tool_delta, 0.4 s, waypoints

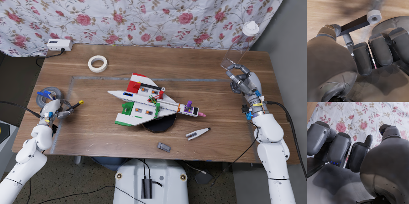R 317 614 439, -88 -12 46, -42 -28 -86, 21, tips -37 -152 231, -34 -179 232, -13 -144 135, 8 -147 132, 28 -154 129. L -426 894 389, 27 92 27, -65 -3 76, 7, tips -54 157 221, -55 172 222, -25 147 126, -5 154 128, 13 161 121. Camera 947, 1 90 43, 100 -1 0

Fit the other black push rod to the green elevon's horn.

R500500500500500500502t500499500i500500500r500500500 L498499499500500500493t500500500i500500500
